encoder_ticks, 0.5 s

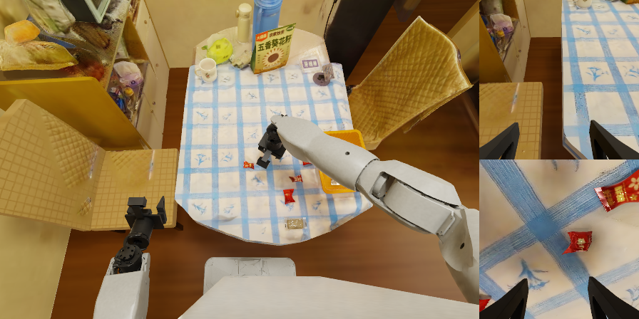R joints -40 -19 73 55 50 19 61, 574 -70 70, 0 0 -100, 49 87 0, 51. L joints -40 7 11 -108 10 7 8, 348 344 188, 89 0 -47, 0 -100 0, 61. Torso joints -89. Base. Head 0 66. Camera 161 59 959, 40 0 -92, 0 -100 0
1593,1832,2878,2677,2617,2266,2741,51,1593,2131,2177,821,2156,2127,2143,61,-89,0,0,2048,2048,2804

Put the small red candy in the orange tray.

1592,1857,2883,2653,2622,2263,2738,51,1593,2131,2177,821,2156,2127,2143,61,-89,0,0,2048,2048,2804
